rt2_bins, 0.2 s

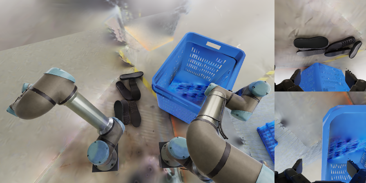R 270 -622 597, 30 -22 -93, 60 80 0, 88. L 460 500 418, 15 -71 -69, 99 9 12, 87. Camera -154 12 1458, 52 -2 -85, -5 -100 -1

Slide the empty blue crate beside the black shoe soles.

1 128 128 128 128 128 128 1 128 128 128 128 128 128 1
